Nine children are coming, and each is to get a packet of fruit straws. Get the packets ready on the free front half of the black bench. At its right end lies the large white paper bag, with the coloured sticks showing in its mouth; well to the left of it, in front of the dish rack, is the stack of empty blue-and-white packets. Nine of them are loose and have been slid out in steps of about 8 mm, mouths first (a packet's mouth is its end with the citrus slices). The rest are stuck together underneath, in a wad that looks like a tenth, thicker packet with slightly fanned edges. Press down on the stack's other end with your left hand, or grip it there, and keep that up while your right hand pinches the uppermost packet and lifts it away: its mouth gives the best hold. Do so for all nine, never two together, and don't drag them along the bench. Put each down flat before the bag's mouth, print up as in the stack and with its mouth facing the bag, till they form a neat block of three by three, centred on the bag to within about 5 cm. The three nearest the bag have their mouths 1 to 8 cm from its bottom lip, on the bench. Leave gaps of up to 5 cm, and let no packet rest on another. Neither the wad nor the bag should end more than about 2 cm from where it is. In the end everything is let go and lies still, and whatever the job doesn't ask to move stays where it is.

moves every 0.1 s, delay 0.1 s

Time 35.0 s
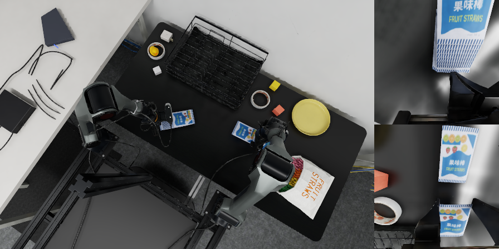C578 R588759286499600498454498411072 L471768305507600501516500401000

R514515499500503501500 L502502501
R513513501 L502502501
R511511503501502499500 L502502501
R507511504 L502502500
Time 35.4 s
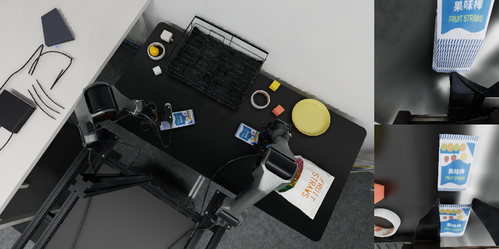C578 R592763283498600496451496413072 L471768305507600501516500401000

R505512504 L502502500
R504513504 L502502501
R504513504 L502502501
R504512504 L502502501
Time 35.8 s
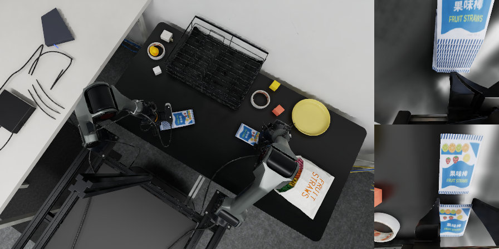C578 R593766283498600497451496413072 L471768305507600501516500401000

R504509503501501500507 L502502501
R503506504 L502502501
R503505504 L502502500
R502504505 L502502500
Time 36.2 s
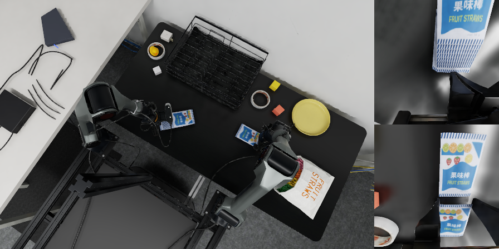C578 R593767283498600496451496413072 L471768305507600501516500401000

R502504505 L502502501
R502503504502500499514 L502502501
R501502503501500499513 L502502501
R500501501501500500507 L502502501
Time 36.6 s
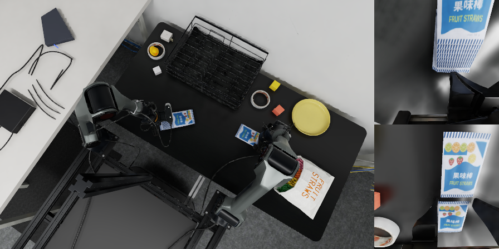C578 R594768284499600498451498413084 L471768305507600501516500401000

L502502501
L502502501
L502502500
L502502500
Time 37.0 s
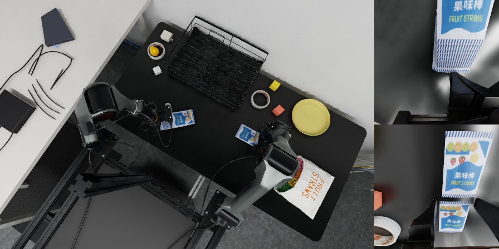C578 R594768284499600498451498413084 L472768305507600501516500401000

L502502501
L502502501
L502502501
L502502501
L502502501
L502502500
L502502500
L502502501
L502502501
L502502501
L502502501
R496488501500499500500 L502502501
R492477501500497500500 L502502501
R479473503500494500500 L502502501
R467474504499491500500 L502502500
R457483504499490500500 L502502500
R455489504499490500500 L502502501
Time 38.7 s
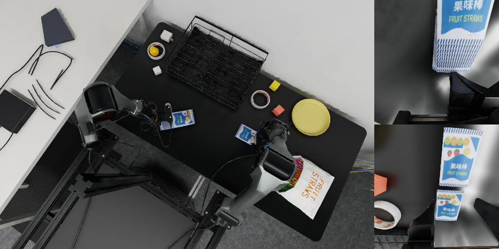C578 R588761285499600499457499410084 L472768305507600501516500401000

R455493504499491500500 L502502501
R456494505500491500500 L502502501
R457495506501491499500 L502502501
R457495507501490499500 L502502501
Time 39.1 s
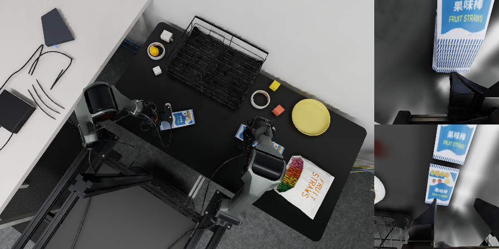C578 R571759286498600496469496405084 L472768305507600501516500401000

R457495510502491499500 L502502501
R457495511502491499500 L502502500
R458495514502491499500 L502502500
R459495516501491500500 L502502501
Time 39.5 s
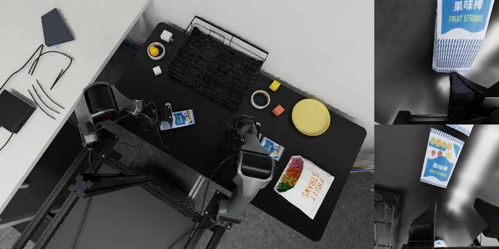C578 R556758288499600496481496402084 L472768305507600501516500401000

R461495521501490500500 L502502501
R461495525501490500500 L502502501
R462497525500491500500 L502502501
R463497525499491499500 L502502501
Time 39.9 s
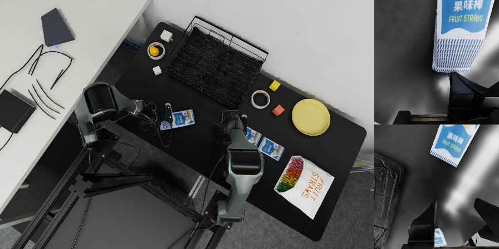C578 R546757295500600499492499400084 L472768305507600501516500401000

R464497527499491499500 L502502500
R465497527499491499500 L502502500
R465498527499491500500 L502502501
R467499525499491500500 L502502501
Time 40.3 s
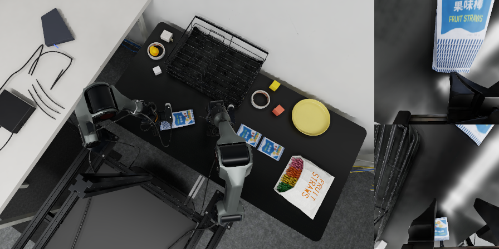C578 R532757305500600499504499400084 L472768305507600501516500401000

R476500516499494499500 L502502501
R479501512499495499500 L502502501
R480502510499495500500 L502502501
R481502511499495500500 L502502500
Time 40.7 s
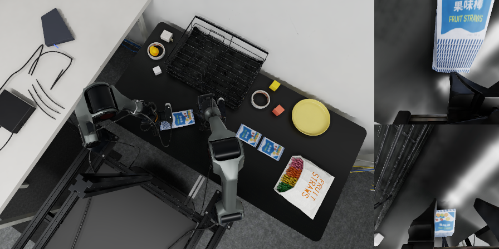C578 R524758310500600499511499401084 L472768305507600501516500401000

R483501509499496499500 L502502500
R487500507499496499500 L502502501
R488500504 L502502501
R490501503 L502502501
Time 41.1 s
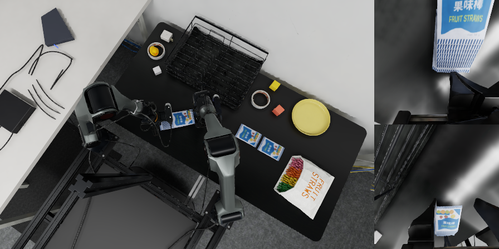C578 R521759313500600498514498401084 L472768305507600501516500401000

R490501503 L502502501
R490501503 L502502501
R490502503 L502502500
R491501503 L502502500
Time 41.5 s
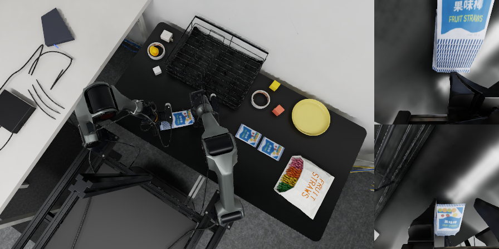C578 R518760313500600498516498401084 L472768305507600501516500401000

R494500502 L502502501
R496498501 L502502501
R498498501 L502502501
R498498501 L502502501
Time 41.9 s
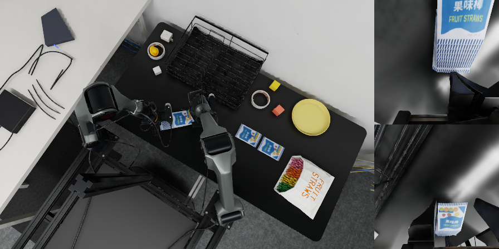C578 R517761314500600498516498401084 L472768305507600501516500401000

R498498501 L502502501
R498498501 L502502501
R498498501 L502502501
L502502501
L502502500
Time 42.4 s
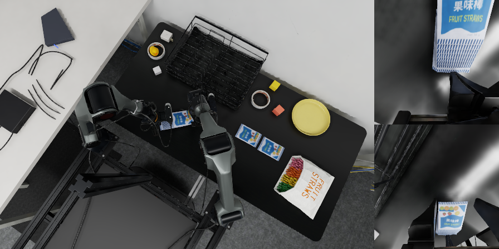C578 R516760314500600498516498401084 L472768305507600501516500401000

L502502500
L502502501
R500503500 L502502501
R499506500501499500500 L502502501
R498508501 L502502501
R497508501502499501500 L502502501
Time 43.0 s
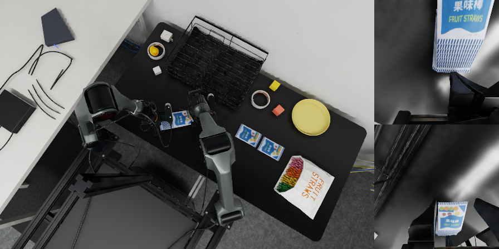C578 R516761313501600497516497401084 L472768305507600501516500401000

R498509501 L502502500
R499510501 L502502500
R499509499 L502502501
R499506499 L502502501
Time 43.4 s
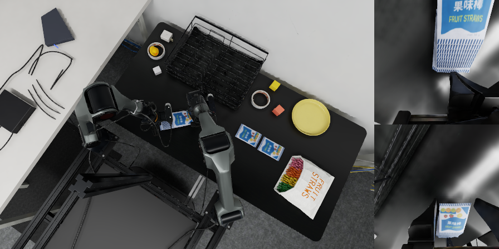C578 R516763314500600498516498401084 L472768305507600501516500401000

R500504498 L502502501
R500503499 L502502501
R500503499 L502502501
R500502499 L502502501
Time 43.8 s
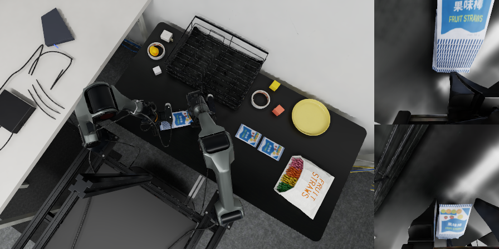C578 R516764314500600498516498401084 L472768305507600501516500401000

R500502499 L502502500
L502502500
L502502501
L502502501
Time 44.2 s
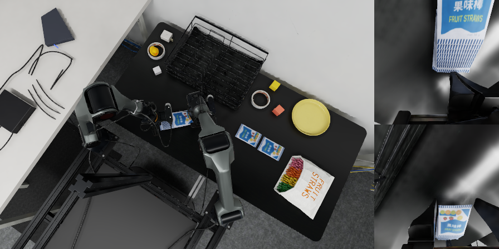C578 R516765314500600498516498401084 L472768305507600501516500401000

L502502501
R499499499 L502502501
R498499499 L502502501
R498499500 L502502500
R498499500 L502502500
L502502501
L502502501
L502502501
R499499501501500500482 L502502501
R500499501501500500482 L502502501
R500499501500500500491 L502502500
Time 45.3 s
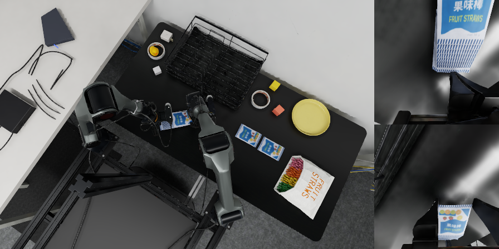C578 R515765313500600498517498401072 L472768305507600501516500401000

R500499501500500500495 L502502500
R500499500500500500495 L502502501
R500499501501500500495 L502502501
R500495501501500500505 L502502501
R501490500 L502502501
R503482498 L502502501
R505476498 L502502501
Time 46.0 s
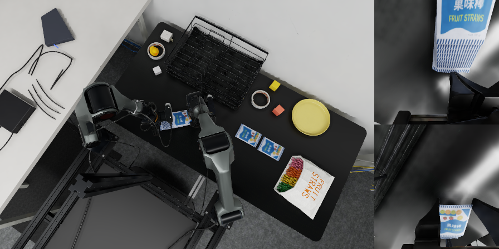C578 R515763314500600499517499401072 L472768305507600501516500401000

R505482496 L502502500
R504490495 L502502500
R503497495 L502502501
R503499495 L502502501
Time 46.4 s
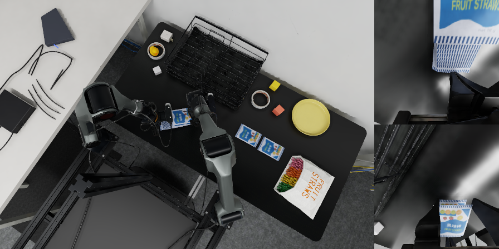C578 R515758314500600501517501401072 L472768305507600501516500401000

R503499496 L502502501
R503499497 L502502501
R502499498 L502502501
R502499499 L502502501
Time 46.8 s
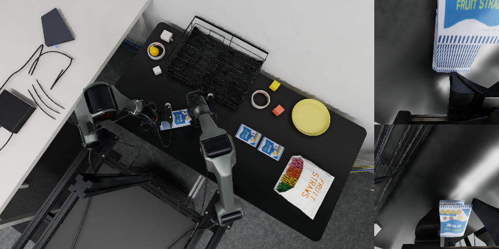C578 R516758313500600499517499401072 L472768305507600501516500401000

L502502501
L502502500
L502502500
L502502501
R511500493500502500500 L502502501
R522501485500504500500 L502502501
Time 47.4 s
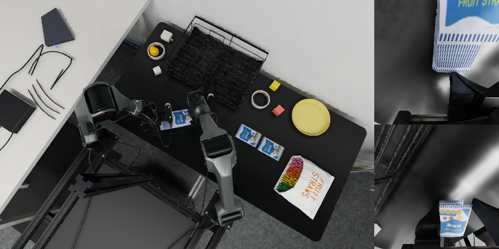C578 R517758312500600499517499401072 L472768305507600501516500401000

R531501481500507500500 L502502501
R534502481501508500500 L502502501
R534501482502508501500 L502502500
R534501482503507501500 L502502501
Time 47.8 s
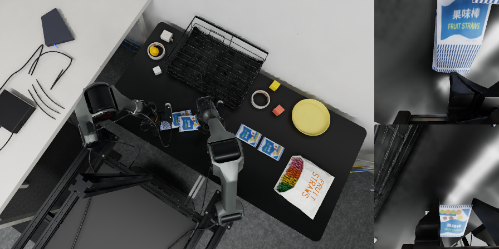C578 R527758304501600496509496401072 L472768305507600501516500401000

R534501481503507500500 L502502501
R533501481503507500500 L502502501
R534501481502507500500 L502502500
R535502482502507500500 L502502500
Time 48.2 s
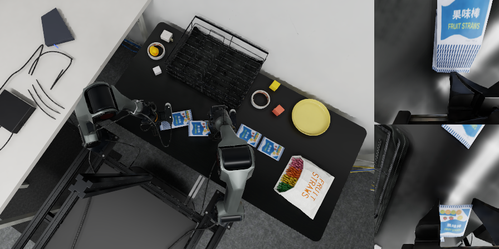C578 R540758295500600497499497400072 L472768305507600501516500401000

R535502481502507500500 L502502501
R535502481502507500500 L502502501
R535501481502507500500 L502502501
R535501481503507500500 L502502501
